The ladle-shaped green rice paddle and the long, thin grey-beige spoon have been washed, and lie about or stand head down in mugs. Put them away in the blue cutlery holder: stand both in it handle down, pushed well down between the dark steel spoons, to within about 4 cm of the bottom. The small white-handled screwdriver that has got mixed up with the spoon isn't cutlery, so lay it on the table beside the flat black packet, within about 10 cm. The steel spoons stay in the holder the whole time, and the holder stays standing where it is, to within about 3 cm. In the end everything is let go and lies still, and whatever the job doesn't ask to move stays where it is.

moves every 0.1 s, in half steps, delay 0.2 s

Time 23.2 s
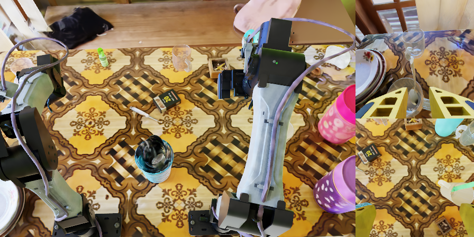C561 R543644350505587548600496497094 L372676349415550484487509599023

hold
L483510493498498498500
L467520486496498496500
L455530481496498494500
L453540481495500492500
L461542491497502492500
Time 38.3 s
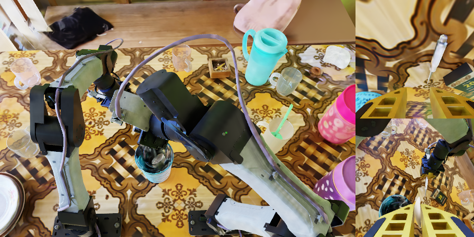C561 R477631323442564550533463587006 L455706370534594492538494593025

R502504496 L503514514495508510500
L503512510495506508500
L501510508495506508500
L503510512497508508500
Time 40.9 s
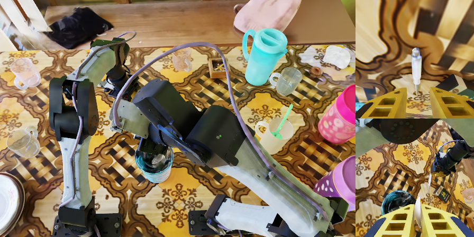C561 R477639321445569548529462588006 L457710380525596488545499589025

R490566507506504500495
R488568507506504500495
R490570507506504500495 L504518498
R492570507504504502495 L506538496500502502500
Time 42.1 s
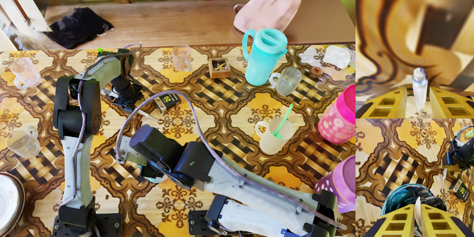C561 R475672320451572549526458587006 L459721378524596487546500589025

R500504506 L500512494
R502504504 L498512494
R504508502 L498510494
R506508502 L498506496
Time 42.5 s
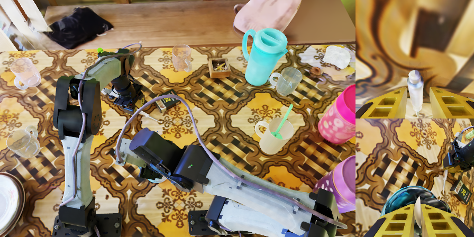C561 R474675320450570551527457586006 L459721379525596489546499589025

R506508500500502498520 L500504498498500500475
R504506500500502498520 L500504498498500500475
R502504500498502498516 L500504500498500500489
R502504500 L500504500500500500489
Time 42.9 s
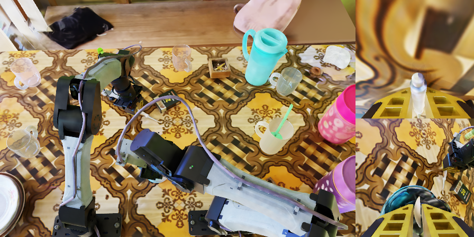C561 R474675320450570551528457586016 L459722379524596488546500589011

R500504500 L500502500500500500489
R500504500
R507484491 L500494500
R515464485 L500486500
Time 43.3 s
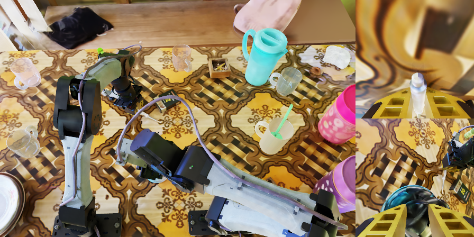C561 R474675321450570552528457586024 L459722379524596488546500589011

R523446478 L500480500
R523432478 L500474500
R525440480 L500470500
R525458482 L500468500
R525470484 L500470502
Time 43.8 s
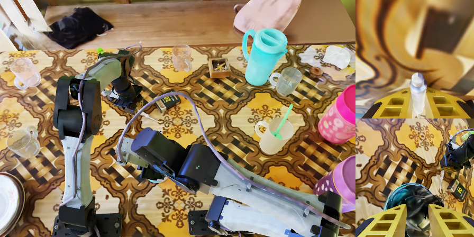C561 R476668318449569551528457586024 L459722378524596487546500589011

R521474487 L500472502
R519472491 L500472504
R515472491 L500472504
R515472491 L500472506
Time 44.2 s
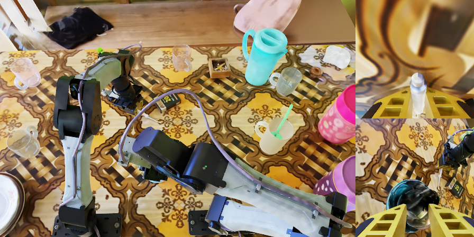C561 R478664316450570551528458586024 L459721378524596486546501589011

R513472491 L500476504
R513474491 L500480502
R510478495 L500484500
R508484495 L500486502
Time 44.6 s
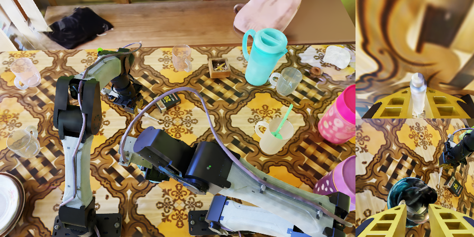C561 R479661315450571551528458586024 L459720378524596486546501589011

R508486497 L500486504
R506486498 L500486506
R506486498 L500488506
R504484500 L500492504
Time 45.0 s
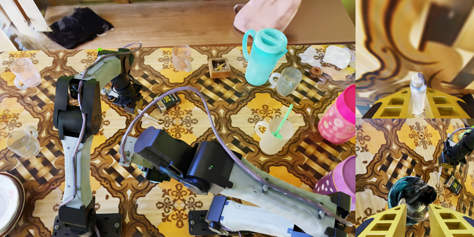C561 R480661315451571551528458586024 L459719378524596486546502589011

R504486500
R502492500
hold
hold
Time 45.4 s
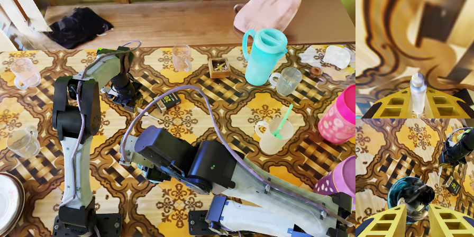C561 R480659315450570551528458586024 L459718378524596487546500589011

hold
hold
R517502515504506504507 L507502518498514498490
R534502530505514510507 L512502535498526498490
R551504545507522514505 L517512545496536498490
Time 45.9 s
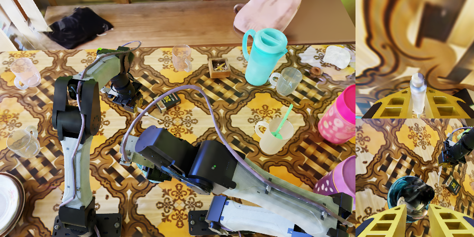C561 R480659315450570551528457586025 L459717379524596488546500589011

R556512552507524516500 L516542527488540499490
R552514551507520516500 L509568491478532501490
R548512551509518517500 L504572474478522503490
R543512549509516519500 L500558470480512503490
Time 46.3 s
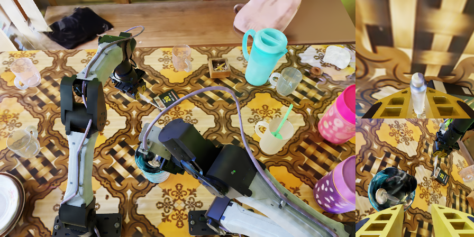C561 R490657321454565561543456579031 L462712390525597493556492583011

R543510547509514521500 L501546478486508503490
R543508545511514521500 L501544482488506503490
R541506543514512523500 L501544484488506503490
R541506541514510523500 L501544484488504503490
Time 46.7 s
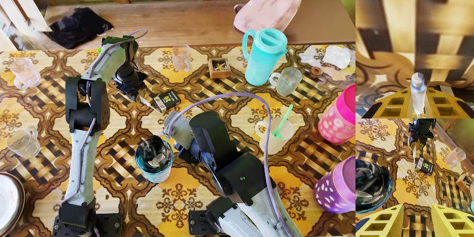C561 R503659329462559571561458567031 L462716389524596487562496579011

R545506541516510523500 L503544482488504503490
R545504539516510523500 L501538484490504503514
R545504537518510523500 L501524488494502500513
R546504535518510523500 L500512494496502500511
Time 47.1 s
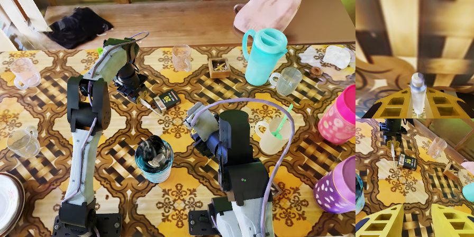C561 R517661337472552581577462551031 L462719388523596484563498578012

R550506535520512523500 L498504498
R552506533519514521500 L498486500
R556506532519514521500 L498464502
R560506530519516521500 L498438502
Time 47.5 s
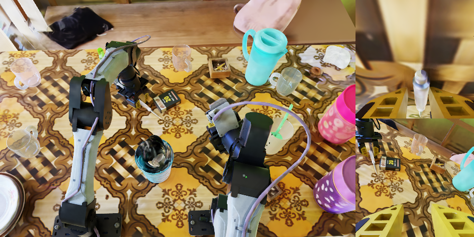C561 R529664342481545587588468536031 L462722387522596481564501577023

R564510528518518523500 L500420504
R566512524518518525500 L498420498
R566512522518518523500 L498426494
R569512517518520523500 L495454486
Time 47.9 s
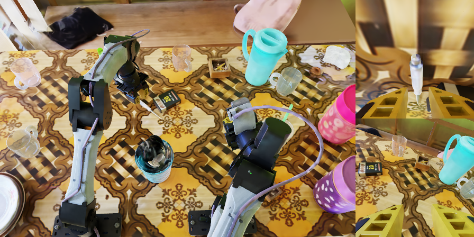C561 R542666345492538592595474519031 L463714388523596482564499577023

R569512515518520523500 L495476486494498500500
R573512511517522521500 L495494486494498500500
R573514509519522521500 L497496492
R572514503519522519500 L498496494
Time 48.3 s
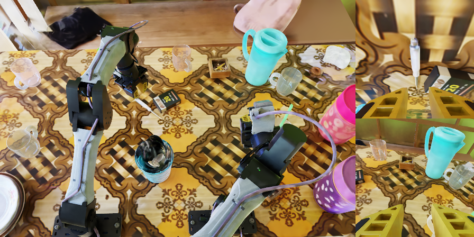C561 R555669347503533594599485502031 L463707388523596482564499577023

R570512501519522517500 L498496496
R548504501515514511500 L498496496
R538502501515510509500 L498494498
R534504500513508509500 L498496498
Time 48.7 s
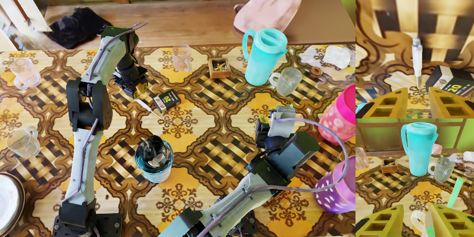C561 R569673346515529594599495486031 L463707387522596481564500577023

R534508496513510509500 L498494500
R528510496511508509500 L500494502
R516508497508504505500 L500490504
R512506497508502503500 L500490504
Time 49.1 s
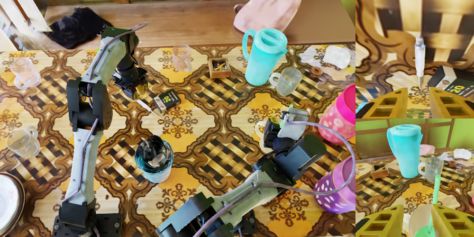C561 R576674346521527594597501477031 L462708386522595480564501577023

R510508497506502504500 L500490504
R512512497506502506500 L500490504
R512514497504502506500 L500492504
R512516495504502506500 L500492504
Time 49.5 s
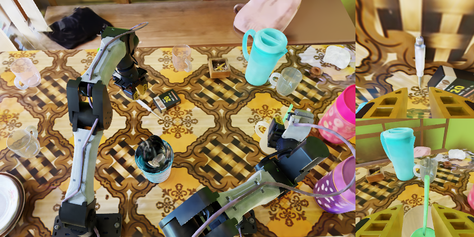C561 R579674346525525594596503474031 L462708386522595480564501577023

R508514495504502506500 L500492504
R502512496504500504500 L500492504
R496510498 L502492504
R496510498 L502492504
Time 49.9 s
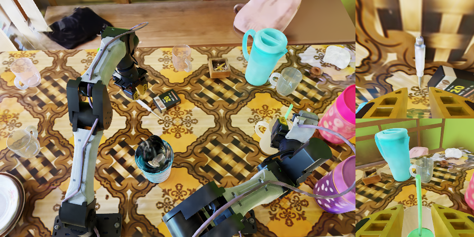C561 R582674345527524593596505471031 L462708386522595480564501577023

R496512496 L500492504
R494514496 L500494504
R494512498 L500496502
R494504500
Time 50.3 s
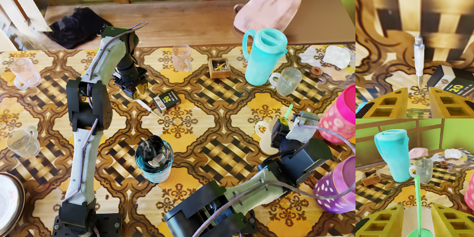C561 R582674345527524593595506471031 L462707387522596481564501577023

hold
hold
hold
hold
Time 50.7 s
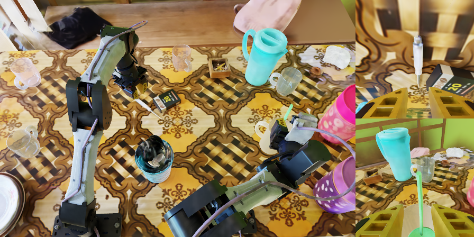C561 R581676345526523594596507472031 L462707387522596481564500577023

hold
R507506518500492500500
R517508537502484500500
R520508553504478498500
R522492561505478492500
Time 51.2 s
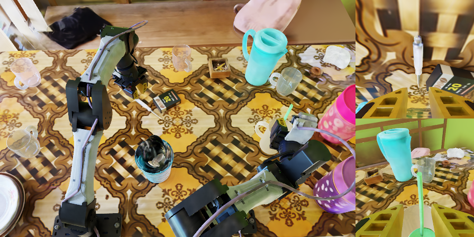C561 R582677346524523594596508473031 L462707387522596481564500577023

R514474559509482485500
R510466557511486481500
R507472540509492483500
R506480524505496490500
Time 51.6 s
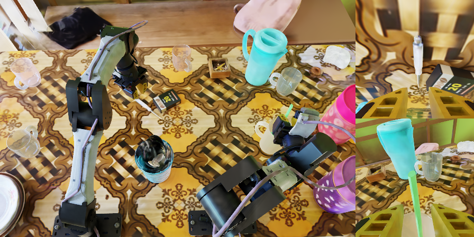C561 R584681354515525596598512481031 L462707387522596481564500577023

R509478513503500490500
R509482511503500492500
R509482511501500492500
R509484509502500494500
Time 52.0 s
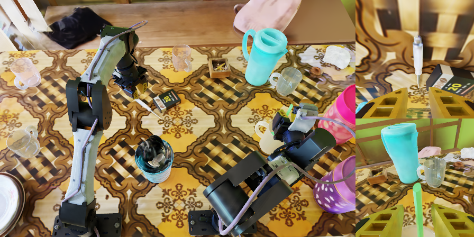C561 R584681356513523596598509484031 L462707387522596481564500577023

R507488510
R504498504
R502504502498502500469
R502504500500502500469
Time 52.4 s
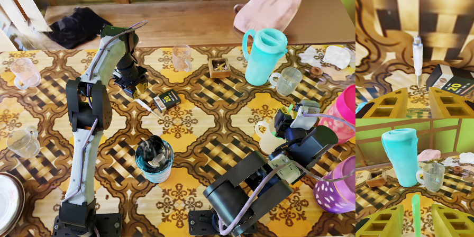C561 R585678357513521597599507485031 L462707387522596482564500577023

R502502500500500500486
R500502500500500500494
R500502498500500500494
R500502498500500500494
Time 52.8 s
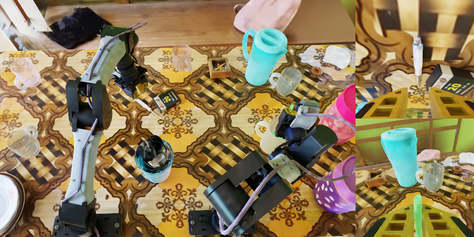C561 R585678358514521597599507484006 L462707387522596482564500577023

R500486498
R500472500
R500448500
R498426498
R496412496
R494416496
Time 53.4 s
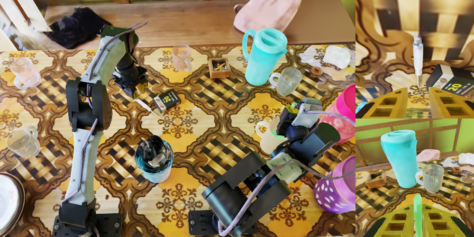C561 R586675358514521597599507484006 L462707387522596481564500577023

R492424495496500504494
R492430495494500506494
R489432493495500508494
R489430493495500508494
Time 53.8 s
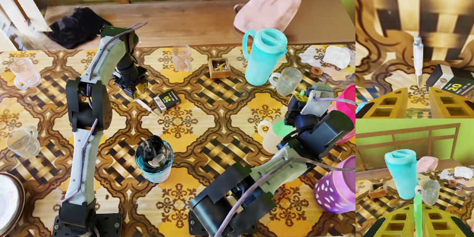C561 R587659359515519597599504484007 L462707387522596481564500577023

R487430493494500506494
R487428493494500506494
R485454493496500506494
R485478493496498506494
